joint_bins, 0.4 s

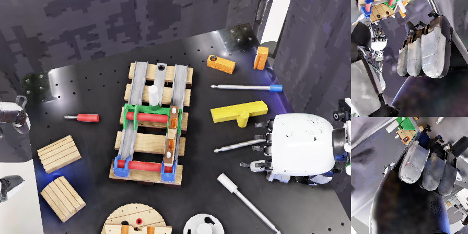R joints -53 -51 62 -45 43 -47, 382 -179 23, -17 22 -96, -45 -88 -12, 50, tips 31 108 73, 32 33 80, 25 75 6, 39 75 -6, 52 74 -22. L joints 35 -36 62 31 -32 16, 456 213 181, 1 -64 -77, 91 -31 27, 57, tips 22 -109 71, 20 -27 74, 23 -72 9, 39 -70 -3, 56 -67 -12. Camera 171 74 698, 47 -14 -87, -29 -96 0

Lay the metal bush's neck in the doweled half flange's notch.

124 124 131 134 130 120 0 129 121 127 129 134 126 128 128 128 128 128 128 128 128 128 128 128 128 128 128 128 171 128 128 128 128 128 128 128 128 128 128 128 128 128 128 128
